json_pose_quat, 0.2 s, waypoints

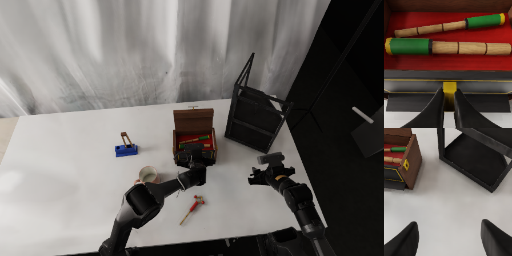R 229 -259 245, 71 10 -69, 15 -99 2, 63. L 378 -22 89, 69 -2 -72, -4 -100 -1, 12. Camera -121 25 1057, 56 -4 -82, -9 -100 -1
{"right": {"position": [0.229, -0.259, 0.245], "rotation": [0.021, -0.917, -0.075, -0.391], "gripper": 0.063}, "left": {"position": [0.378, -0.022, 0.089], "rotation": [0.004, 0.927, -0.020, 0.374], "gripper": 0.012}}

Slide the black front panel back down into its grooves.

{"right": {"gripper": 0.064}, "left": {"position": [0.379, -0.024, 0.081], "rotation": [0.004, 0.927, -0.016, 0.375], "gripper": 0.000}}
